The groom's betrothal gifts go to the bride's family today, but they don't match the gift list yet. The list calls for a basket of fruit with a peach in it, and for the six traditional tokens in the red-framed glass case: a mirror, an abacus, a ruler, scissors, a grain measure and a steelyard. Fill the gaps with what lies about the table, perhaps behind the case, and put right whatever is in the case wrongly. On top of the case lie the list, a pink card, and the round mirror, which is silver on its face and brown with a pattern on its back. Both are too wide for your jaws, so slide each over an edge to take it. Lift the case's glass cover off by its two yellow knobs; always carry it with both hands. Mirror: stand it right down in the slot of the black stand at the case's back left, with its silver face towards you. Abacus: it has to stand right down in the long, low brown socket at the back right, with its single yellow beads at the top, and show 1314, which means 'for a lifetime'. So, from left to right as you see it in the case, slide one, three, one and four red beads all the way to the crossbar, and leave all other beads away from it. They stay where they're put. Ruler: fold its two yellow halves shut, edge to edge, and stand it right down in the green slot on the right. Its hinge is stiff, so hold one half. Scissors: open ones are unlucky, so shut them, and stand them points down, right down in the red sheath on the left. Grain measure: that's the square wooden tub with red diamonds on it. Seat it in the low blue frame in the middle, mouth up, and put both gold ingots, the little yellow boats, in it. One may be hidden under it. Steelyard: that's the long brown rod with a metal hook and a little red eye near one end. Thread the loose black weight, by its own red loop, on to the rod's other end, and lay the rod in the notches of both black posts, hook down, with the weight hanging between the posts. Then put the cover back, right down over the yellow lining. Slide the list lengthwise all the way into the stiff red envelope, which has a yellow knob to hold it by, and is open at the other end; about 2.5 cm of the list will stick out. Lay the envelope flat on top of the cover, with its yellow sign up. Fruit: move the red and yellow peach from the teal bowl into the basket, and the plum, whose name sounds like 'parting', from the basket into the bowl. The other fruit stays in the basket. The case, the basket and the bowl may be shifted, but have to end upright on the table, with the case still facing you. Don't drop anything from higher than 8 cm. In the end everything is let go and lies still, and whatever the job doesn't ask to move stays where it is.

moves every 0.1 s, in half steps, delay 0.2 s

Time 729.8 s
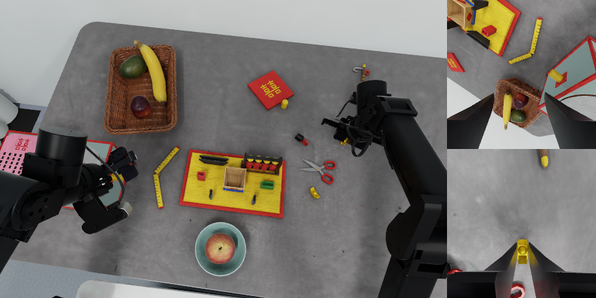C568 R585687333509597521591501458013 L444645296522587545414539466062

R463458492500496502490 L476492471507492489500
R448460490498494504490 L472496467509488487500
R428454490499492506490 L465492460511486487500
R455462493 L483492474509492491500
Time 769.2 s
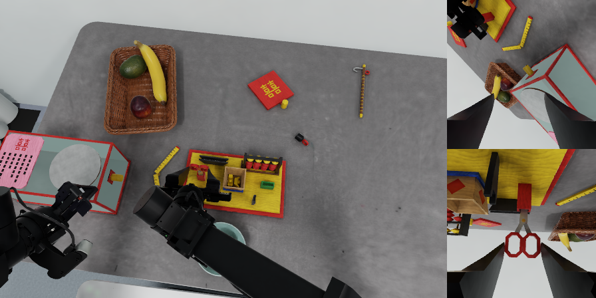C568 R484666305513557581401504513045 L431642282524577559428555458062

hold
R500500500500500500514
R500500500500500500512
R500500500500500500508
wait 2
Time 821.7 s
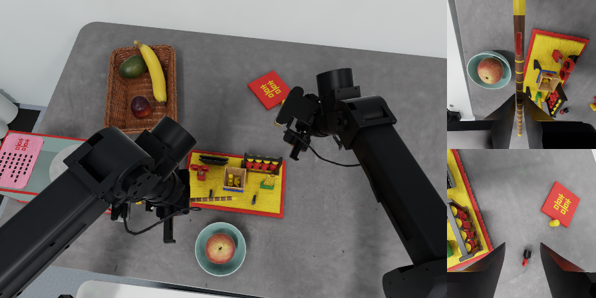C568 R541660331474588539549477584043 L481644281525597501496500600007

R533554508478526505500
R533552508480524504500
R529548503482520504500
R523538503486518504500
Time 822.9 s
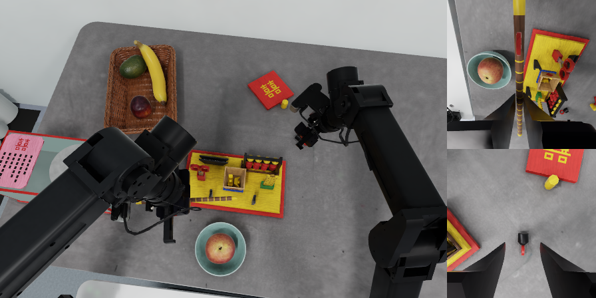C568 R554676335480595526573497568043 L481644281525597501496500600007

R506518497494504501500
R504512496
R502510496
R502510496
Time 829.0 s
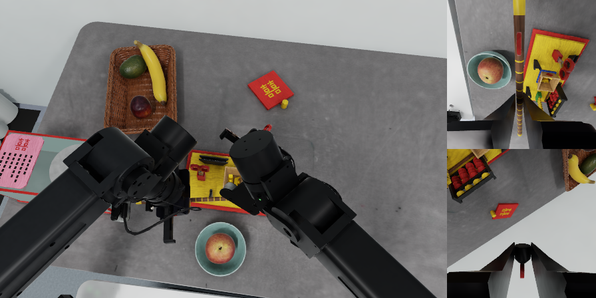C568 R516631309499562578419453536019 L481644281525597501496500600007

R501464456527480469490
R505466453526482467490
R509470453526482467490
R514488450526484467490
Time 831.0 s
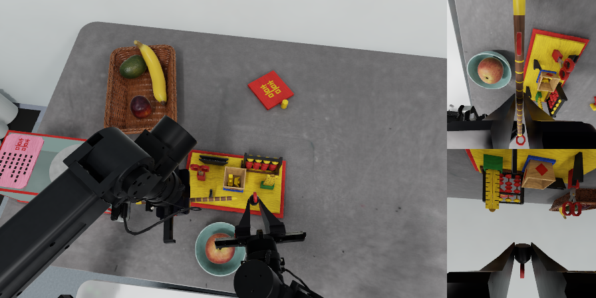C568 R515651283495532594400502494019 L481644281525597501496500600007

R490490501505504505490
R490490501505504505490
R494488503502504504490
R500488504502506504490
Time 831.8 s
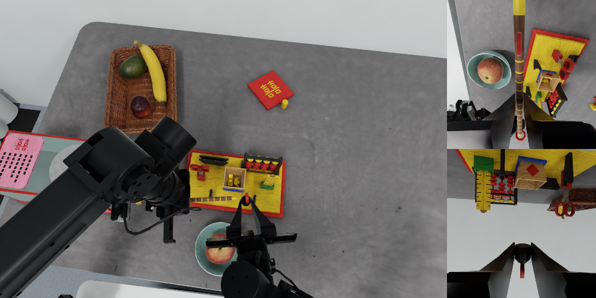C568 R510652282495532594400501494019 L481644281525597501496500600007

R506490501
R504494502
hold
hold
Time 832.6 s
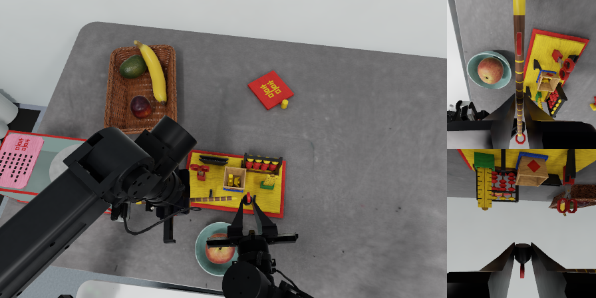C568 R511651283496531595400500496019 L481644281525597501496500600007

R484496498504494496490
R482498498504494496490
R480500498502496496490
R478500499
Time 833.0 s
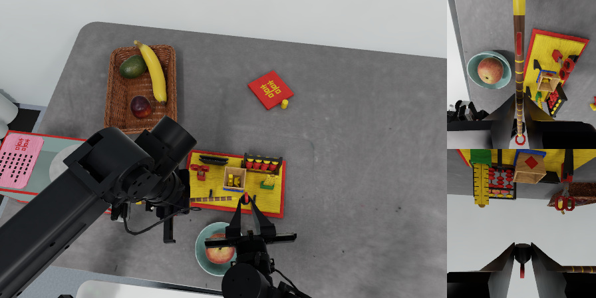C568 R510650283494529596400501494019 L481644281525597501496500600007

R476500499
R478500499
R473502497
R470502497
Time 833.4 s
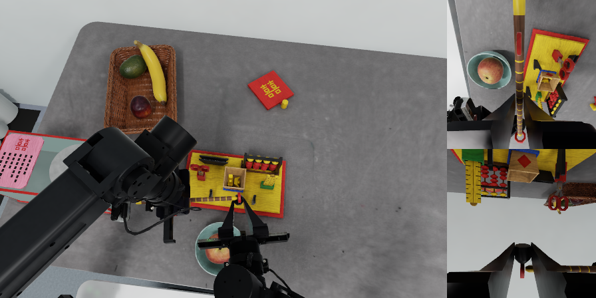C568 R506650282494528596400502493019 L481644281525597501496500600007

R461502496
R457502497
R471502497
R476504499
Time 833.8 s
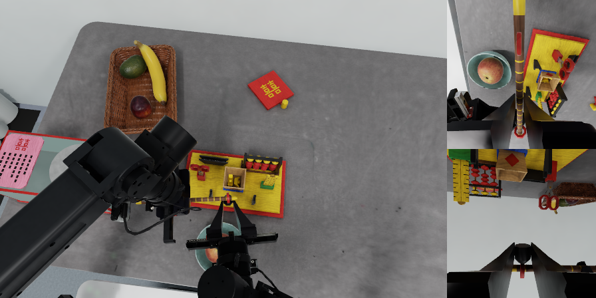C568 R500649282494528596400503493019 L481644281525597501496500600007

R474502499
R470502497
R481504496
R486504498
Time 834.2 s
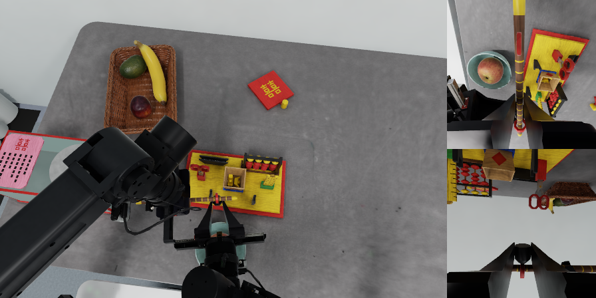C568 R495649282494528596400502493019 L481644281525597501496500600007

R484504498
R480502498
R482504498
R482504498
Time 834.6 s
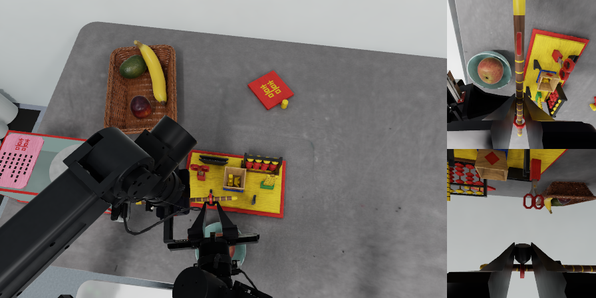C568 R492649282494528596400502493019 L481644281525597501496500600007

R488504497
R492504499
R496504498
R498504498
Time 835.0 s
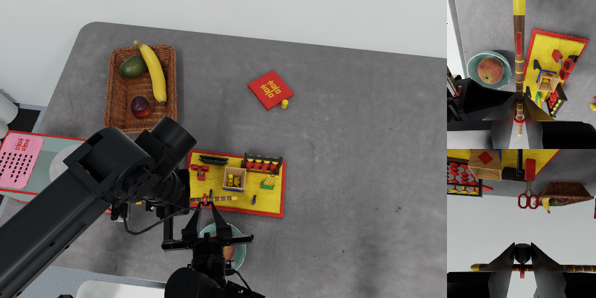C568 R490649282494528596400502493019 L481644281525597501496500600007

R498504498
R498504498
R498502498
hold
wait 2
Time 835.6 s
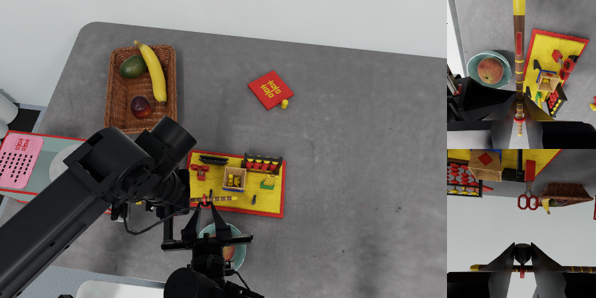C568 R489650282494528596400503493019 L481644281525597501496500600007

R500500500502500500516
R500500500502500500516
R498500500500500500511
hold
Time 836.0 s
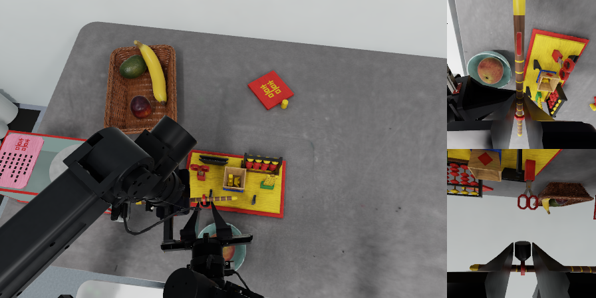C568 R489649282494528596400502493027 L481644281525597501496500600007

hold
hold
R501492476
R502486451
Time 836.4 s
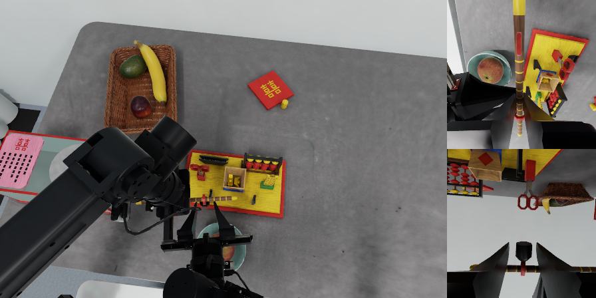C568 R489650282494528596400503493033 L481644281525597501496500600007

R505482443
R510486450
R532472466 L515520506500504500493
R552456480 L530540513500506500493
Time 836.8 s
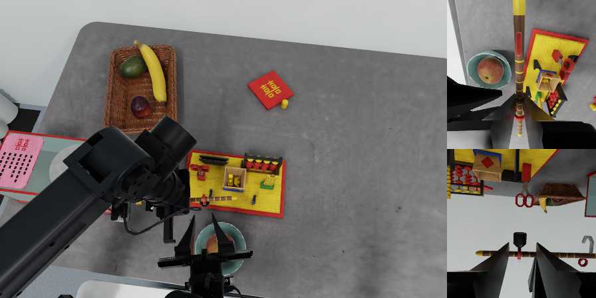C568 R489648273493528596400504491033 L481644281525597501496500600007

R543466493 L526534513
R545478503498502498500 L528536515502508498493
R560478511494502497500 L534544518502510498493
R570466516492504497500 L545558521500512498493
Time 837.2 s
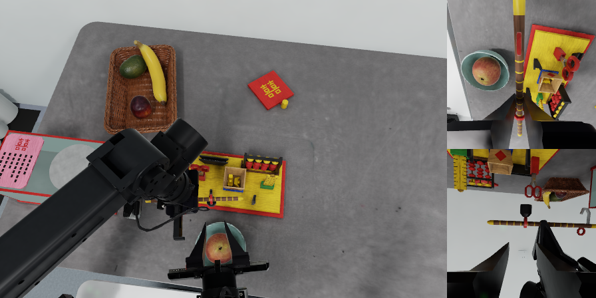C568 R495641270493528596400503492033 L485649282525597500498500600007

R571474520487504495500 L545556523502510498493
R571484524485504494500 L545554521502510498493
R571484526483504494500 L542554519502512500493
R548490517487502495500 L530536515502508500493
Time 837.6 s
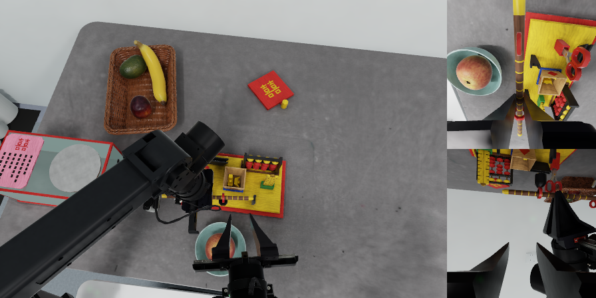C568 R508636273497533594400503496033 L492659286525597499504500600007

R548496515488502497500 L526528513502508498493
R561500519484504498500 L528530515502508498493
R575498524480506498500 L532542514500508498493
R550500514486502500500 L523528509500506498493
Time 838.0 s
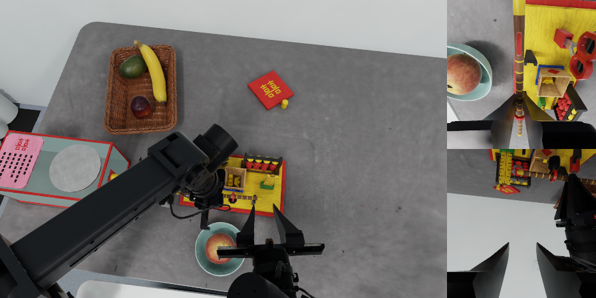C568 R519634277501541591400505498033 L497666288525597498508500600007

R549502508486502502500 L517520508
R561504509482504502500 L517516510502506500493
R578504509478506503500 L519524508500506500493
R551502502484502502500 L513518505
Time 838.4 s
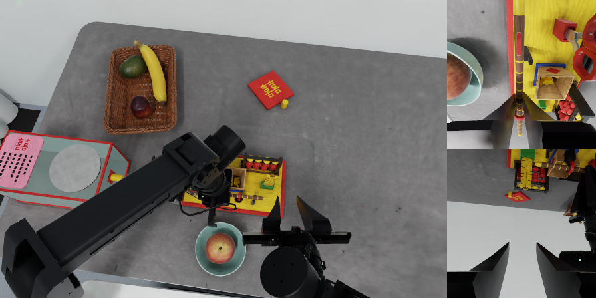C568 R528634280503548588400505501033 L500671290525597497511500599007

R550504494485502506500 L506508503
R561508491481504508500 L504502502
R575508489479506508500 L502504502
R549506490485504506500 L502506500
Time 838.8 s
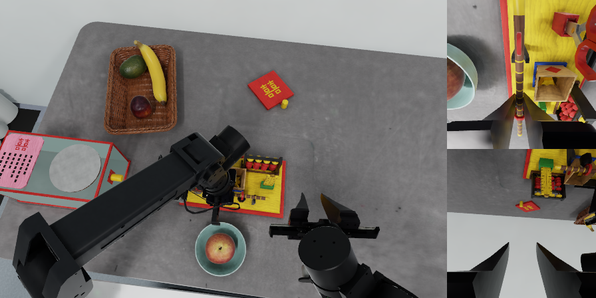C568 R542635281506559581400503506033 L503674291525597497513500599007

R546508483485504510500 L502504500
R558512475484506516500
R569512468482508518500
R541512475487502512500
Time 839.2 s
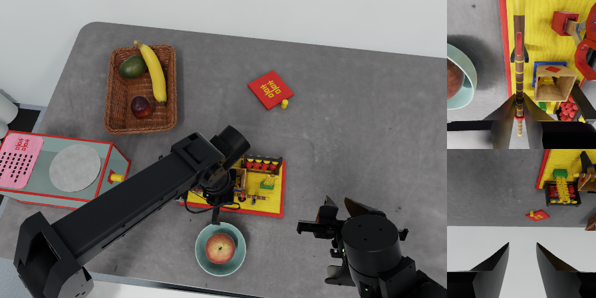C568 R554636279507567574401498511033 L503674291525597497513500599007

R535516468488502516500
R542516463488506521500
R542516459486508522500
R525514469490502515500
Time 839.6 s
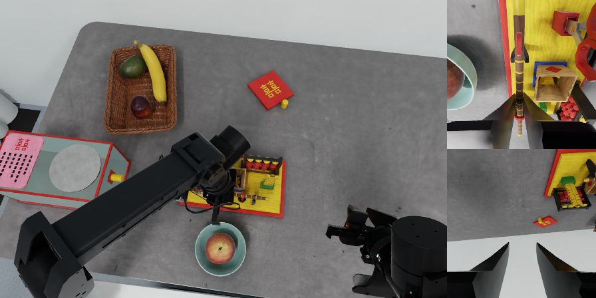C568 R564638275504573568402489517033 L503674291525597497513500599007

R515512472494502515500
R515510472496504515500
R513510472498504514500
R509510477497502512500
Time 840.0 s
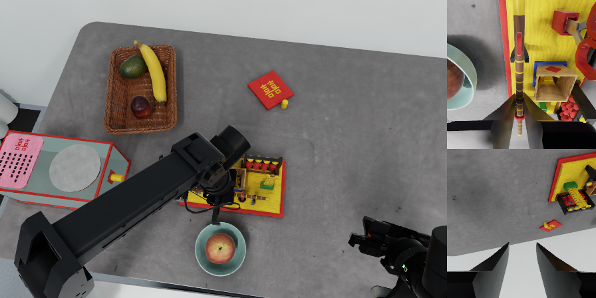C568 R570640269499577564405480522033 L503674291525597497513500599007

R506508481497502512500
R502504486499500508500
R500504486499500508500
R502504484499502508500
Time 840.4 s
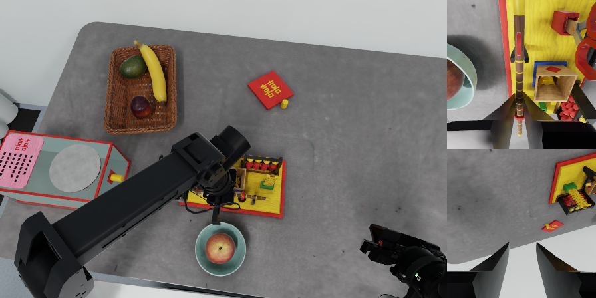C568 R573641266496577564407474525033 L503674291525597497513500599007

R504506481499502510500
R502506482499502510500
R499504488501500508500
R497502492
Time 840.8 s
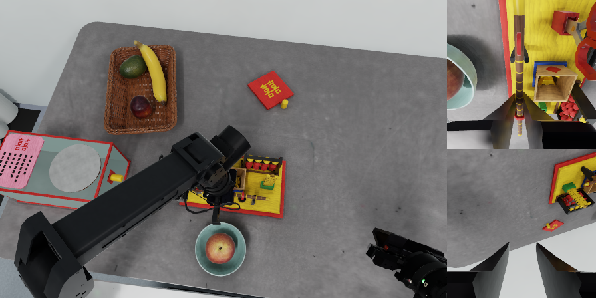C568 R574642264494577564408470527033 L503674291525597497513500599007

R495502495
R496500496
R496500496
R496500496
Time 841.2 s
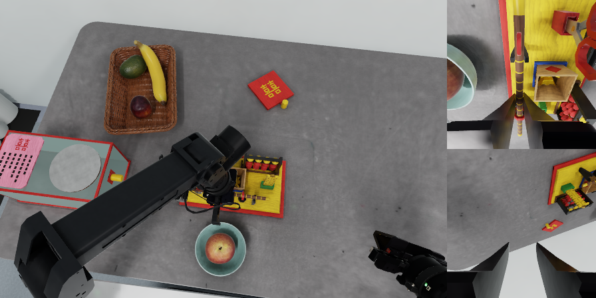C568 R574642263493577564409469527033 L503674291525597497513500599007

R498500496
hold
hold
hold
hold
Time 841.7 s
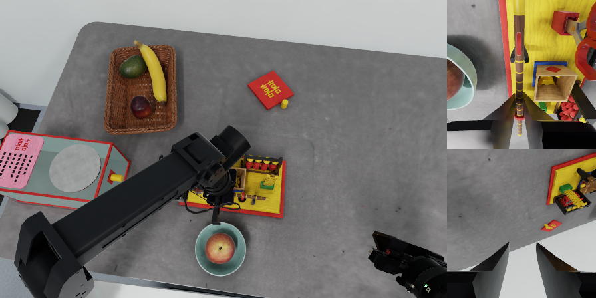C568 R574642263492576564409468527033 L503674291525597497513500599007

L502504500498500500493
L504504500494500499493
L502504498
hold
L496506500
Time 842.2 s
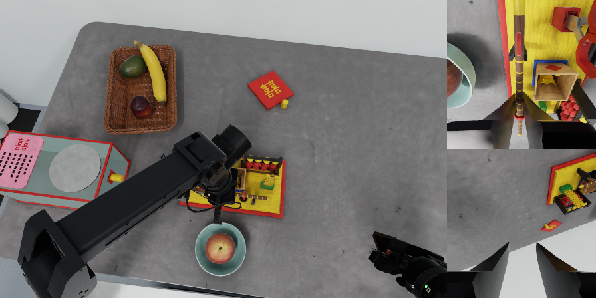C568 R574642263492576564409468527033 L504674291526596495514501599007

L496512500
L496516500
L496518500
L498518500
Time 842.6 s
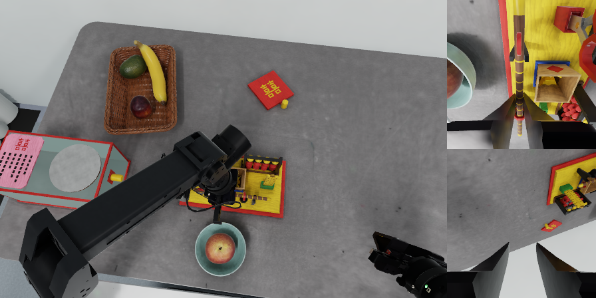C568 R574642263492576564409468527033 L504675291526596494514502599007

L498518500
L498512500
L498506500
hold
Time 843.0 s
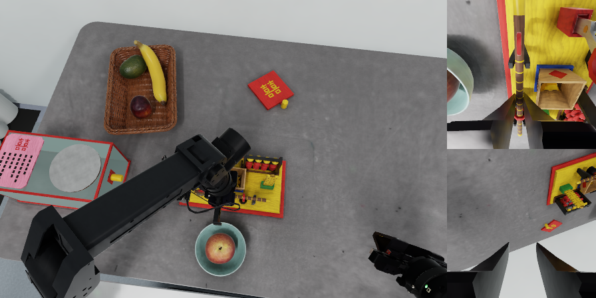C568 R574642263492576564409468527033 L504678291526596494514502599007

hold
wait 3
R495494511499508506540 L498500500500500502514
R492488521498514514540 L498500500500500502512
R488480534497524525537 L500500502500500500509
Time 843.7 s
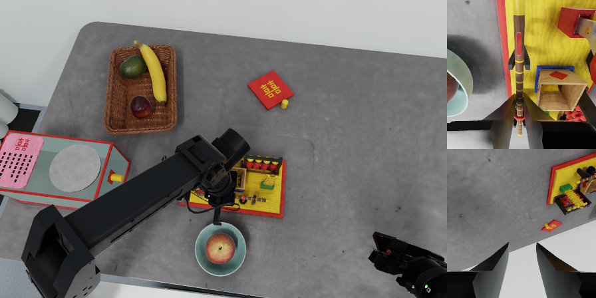C568 R574642263492577564410467527040 L504679291526596494514502599008

R485474542499530528517
R481474546498532532507
R481474548498534532500
R477476549498534534500 L492472501
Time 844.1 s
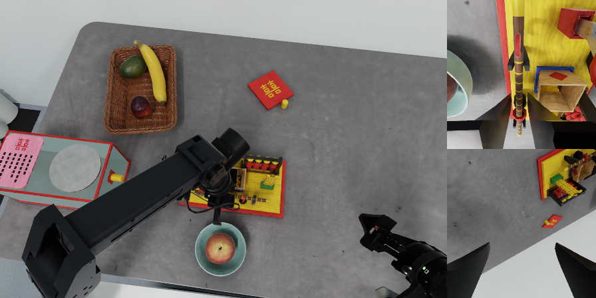C568 R571640269489577563419456540083 L504679291526596494513502599018

R475476549498534534500 L486444502
R475480543497530530500 L484422502500500500531
R476482539497528527500 L488418499500500500531
R480484535497524525500 L487426495498500502519
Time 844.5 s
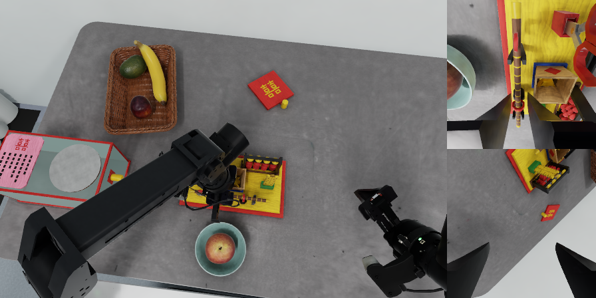C568 R566636277485576563439443555084 L503673292526596495513502599024

R478484535497524525500 L473436509498502500500
R474484535497524525500 L461444525
R476486533499522522500 L459454529498502498500
R476486533499522522500 L456468533500502496500
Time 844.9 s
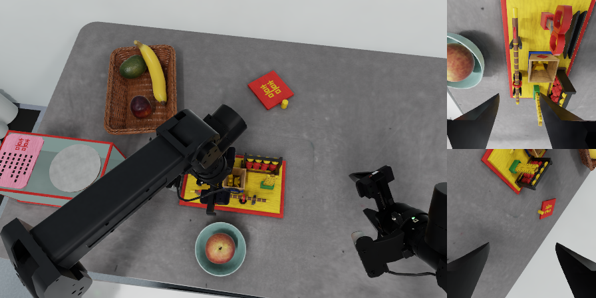C568 R562634283483576562456437564084 L500659294527596495514501599049

R474486533497520523500 L450478534498504496500
R472486533497520523500 L443480543500504496500
R481490524500516516500 L461486527
R481490524500516516500 L460492523500504496500
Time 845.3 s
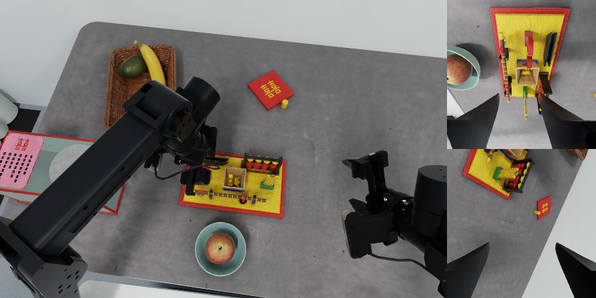C568 R558633288480576562473435571084 L491652302530595496513500599049

R475488529498518518500 L453494530501504492500
R469490532497520523500 L438492541503504492500
R478490523498514516500 L457494527504504496500
R479490525498514516500 L462496520501506494500
